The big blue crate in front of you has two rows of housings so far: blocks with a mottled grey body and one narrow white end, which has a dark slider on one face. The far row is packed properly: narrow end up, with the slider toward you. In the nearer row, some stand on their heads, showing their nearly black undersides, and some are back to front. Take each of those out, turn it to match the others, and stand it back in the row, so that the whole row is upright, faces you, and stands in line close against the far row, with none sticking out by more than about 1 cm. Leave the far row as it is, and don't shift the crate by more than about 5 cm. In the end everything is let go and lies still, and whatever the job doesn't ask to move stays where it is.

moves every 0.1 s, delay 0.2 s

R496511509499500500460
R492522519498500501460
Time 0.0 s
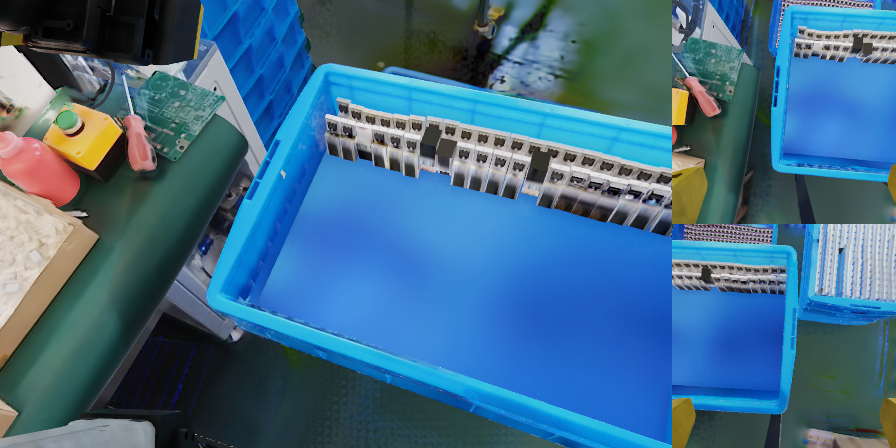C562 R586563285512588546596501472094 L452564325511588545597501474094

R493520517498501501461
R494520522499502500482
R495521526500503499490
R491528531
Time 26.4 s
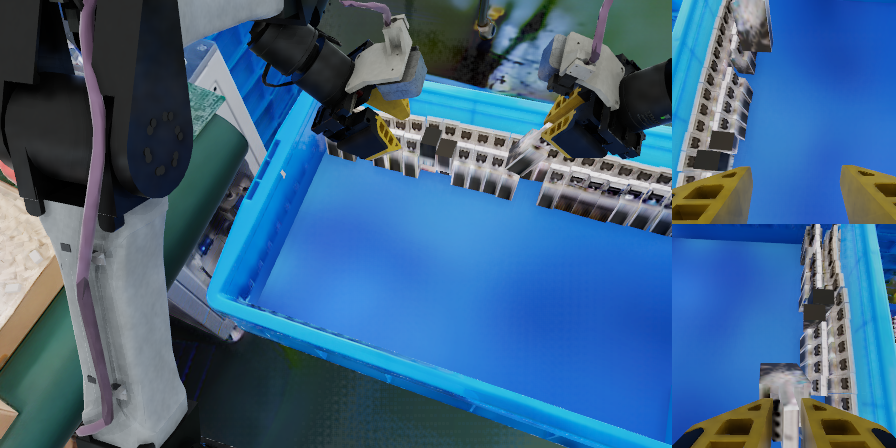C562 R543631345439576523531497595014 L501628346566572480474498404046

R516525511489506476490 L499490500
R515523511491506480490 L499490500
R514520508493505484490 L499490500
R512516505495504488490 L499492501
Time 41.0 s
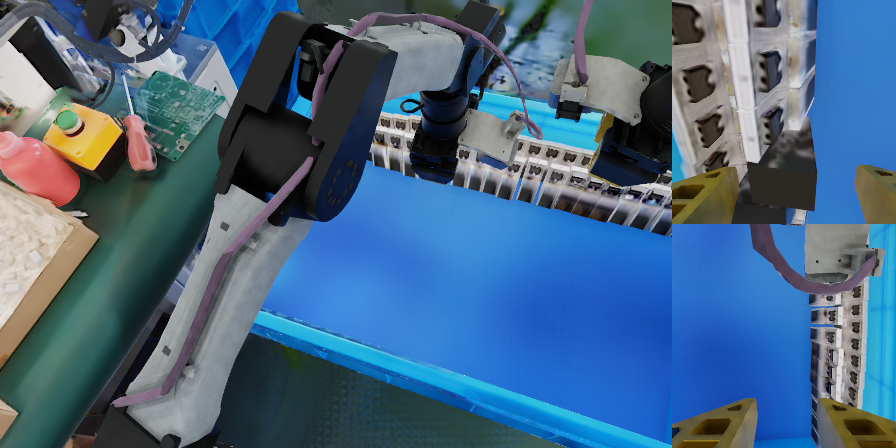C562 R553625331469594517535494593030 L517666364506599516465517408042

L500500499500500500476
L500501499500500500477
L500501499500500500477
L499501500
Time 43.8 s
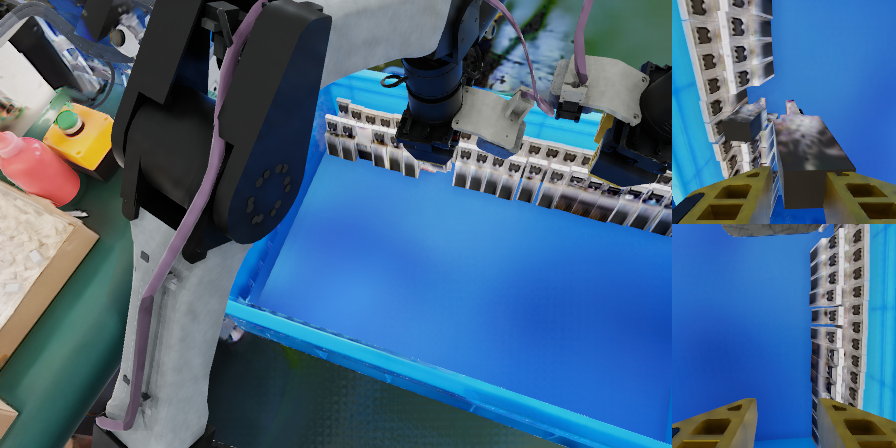C562 R553626331469594517535494593030 L513641351509599513465515408025

L496487503497434492490
L496486503496424491490
R500500500493522505526 L496486503495419490490
R500500500486545510526 L496486503495417489490
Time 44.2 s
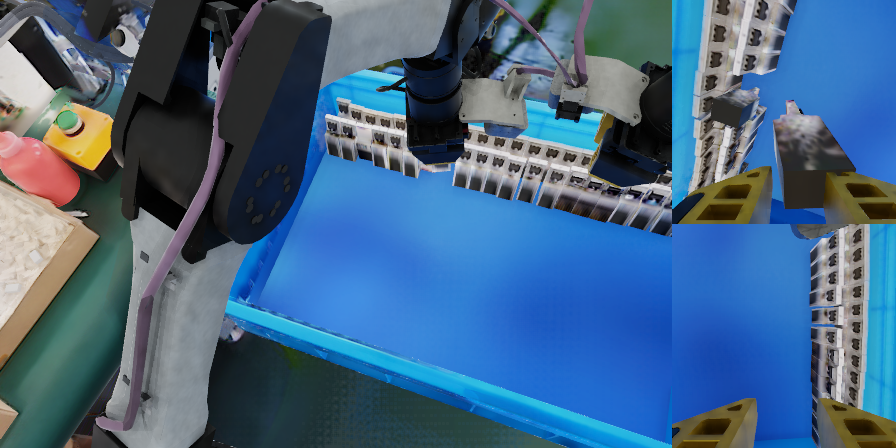C562 R553626331469594517535494593030 L513641350508599513515511402025

R500500500480563514514 L496486504495415489490
R500499500477572516500 L496486504495415489490
R500499501476577517500 L496486504495414489490
R500498501476580518500 L496486504495414489490
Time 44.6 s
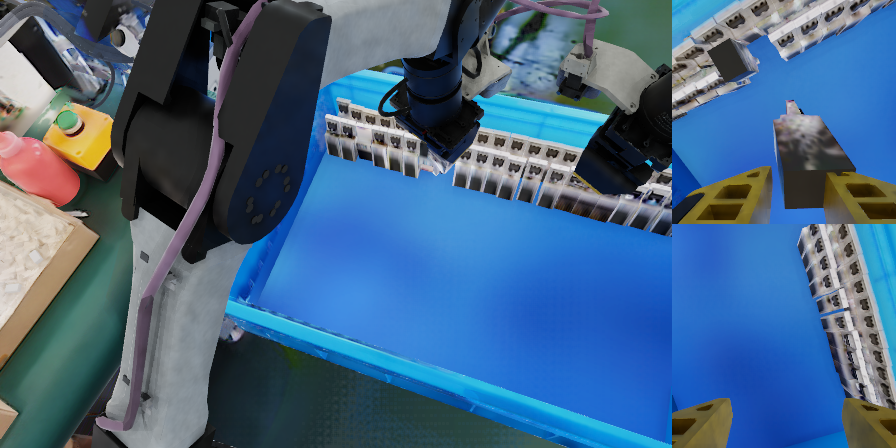C562 R553626331468593517579516559056 L513642349508599512587499451025

R501497502476581518500 L496486504495414489490
R501497503476581518500 L496486504495415489490
R501497503476582518500 L496486504495414489490
R500497503476582518500 L496486504495414489490
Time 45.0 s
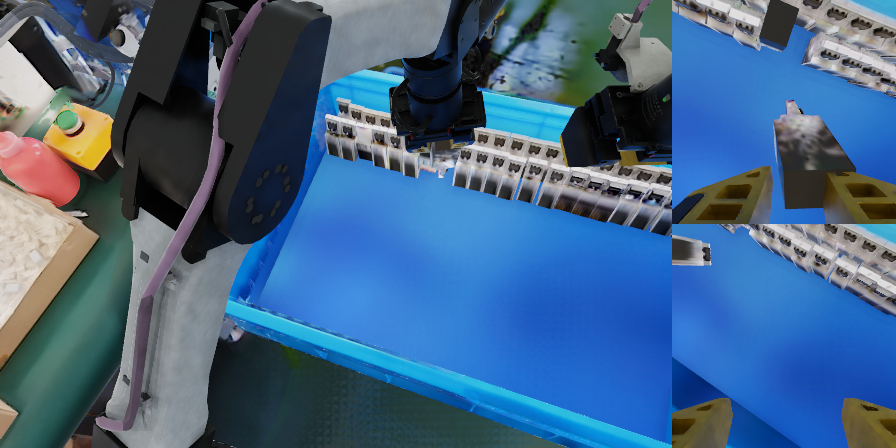C562 R553626330468593518592535483056 L514641349509599511594488531024

R500497503476582518500 L498485502493436490490
R500497503476581518500 L501485499493458490490
R500497503476581518500 L505484497490475487490
R500497502476582518500 L508483495489484485490
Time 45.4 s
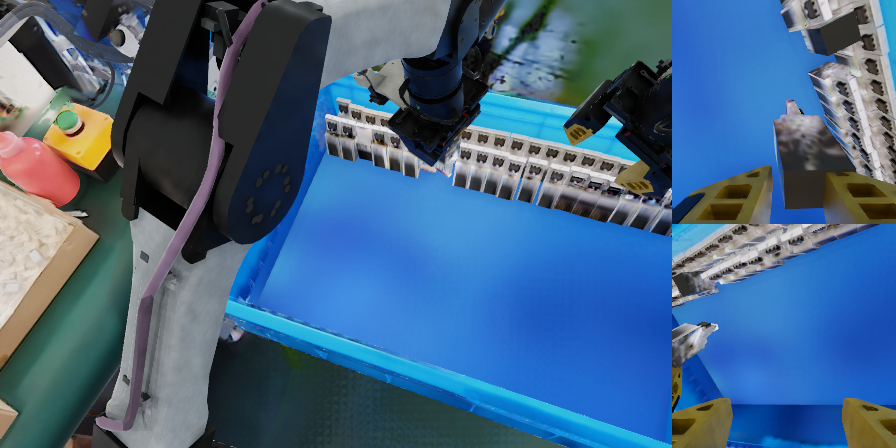C562 R553626331470593520546532417056 L516641347513599508560486579024

R495498505481560518500 L508482494487487483490
R489500507487539518500 L509482493486489482490
R482502510492522521500 L511483491485491481490
R477502514495514524500 L512483489485491480490
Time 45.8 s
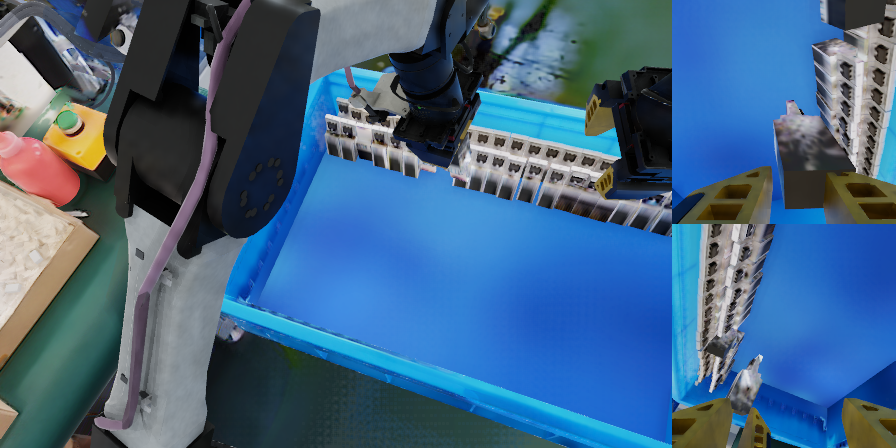C562 R551627331466592518490516402056 L519640346530595497546488588024

R474498518498510526500 L512485488484492480490
R472495521500508527500 L512485487484492480490
R472494521502507525500 L513483490486492481490
R473494520502506522500 L511484492488493483490
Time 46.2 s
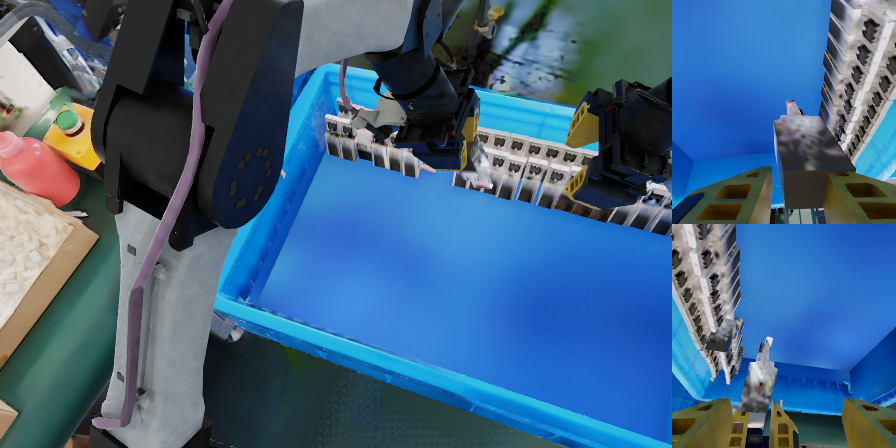C562 R544631333447583516476504403056 L523639342549586485536495593025

R476494518503505519500 L510484494491494486490
R480496515503503513500 L507484497494496489490
R484498512503502509500 L505485500496497492490
R485500508502500505500 L503485501498498494490
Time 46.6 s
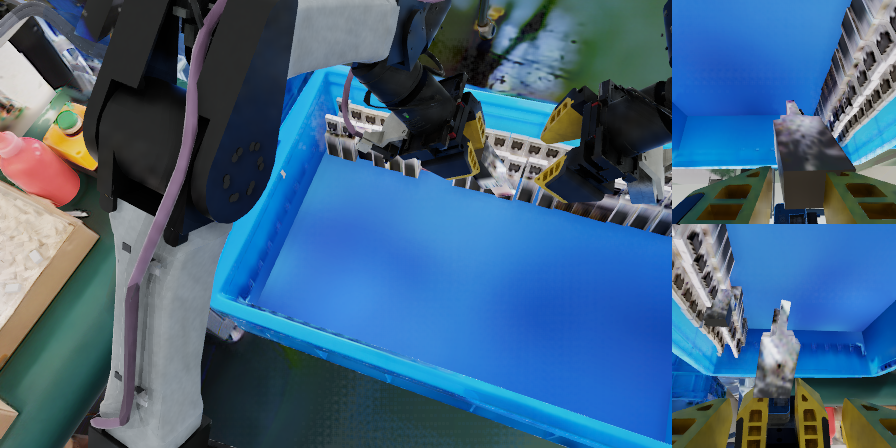C562 R539632337436574520471501404056 L526638339561577480531501595025

R485502505501500504500 L501487501499498496490
R485504504 L500488501499498497490
R486504504 L499489501498498498490
R488504504 L499488501499498498490
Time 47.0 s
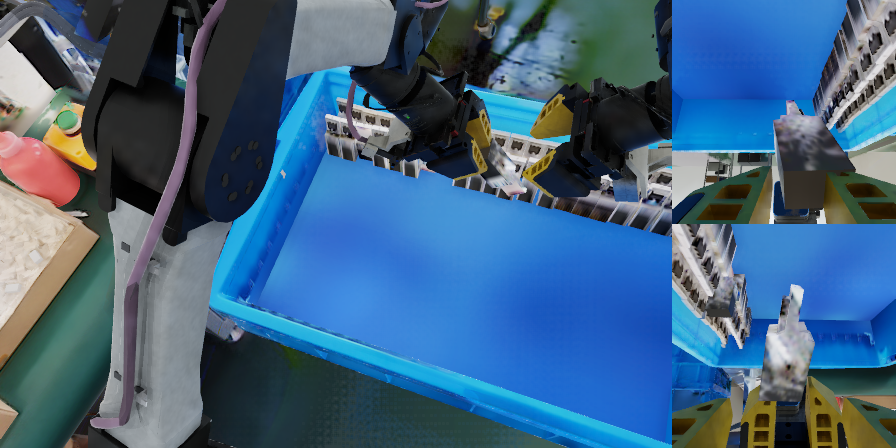C562 R537633338434573521470500405056 L527637339564573478530502595025

R490502503 L498489502
R492500502 L498490502
R493499502 L497491502
R493498501 L497491502
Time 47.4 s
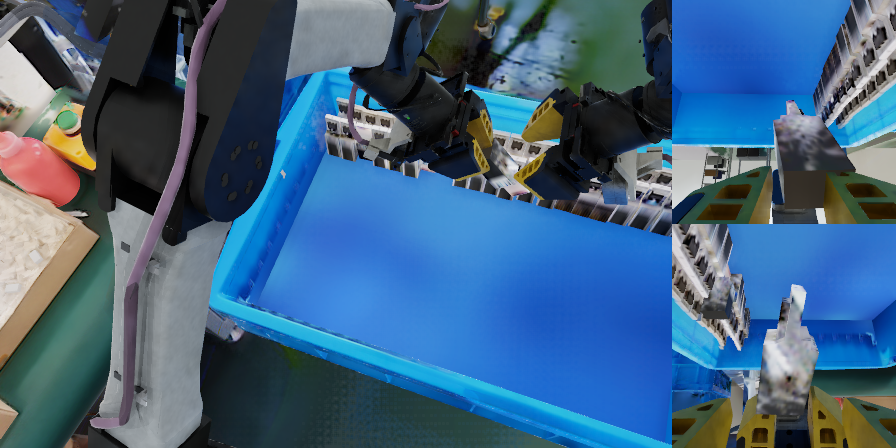C562 R536634339434572521469500405056 L527636339566572478529502596025

R493498501 L497491501
R494499500 L498491500
R496499500 L499492500
L499496499
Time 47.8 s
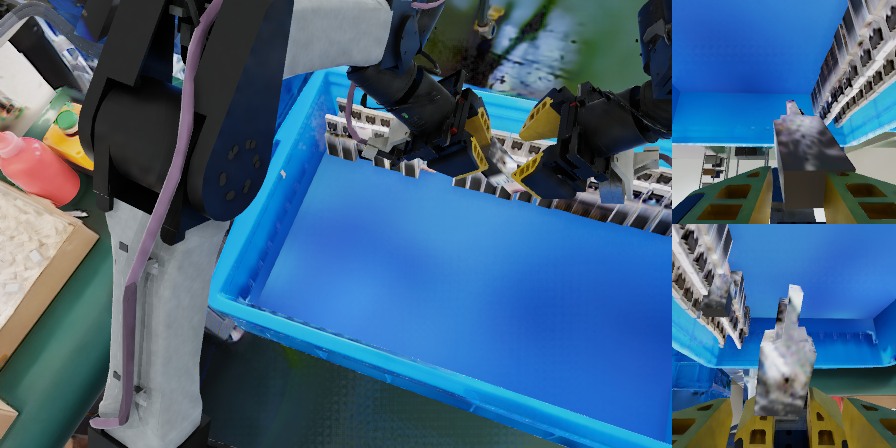C562 R534634339433572521470500405056 L527635339566572479529502596025

hold
hold
hold
hold
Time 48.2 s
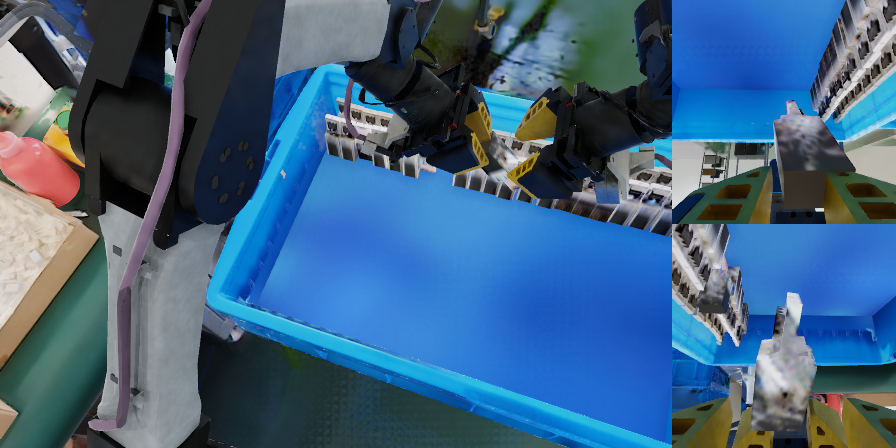C562 R534634339433571521470500405056 L527634339566572479529502596025

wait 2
R497505502
R494510504
R490513505
R488514505
R489511505
R491510506
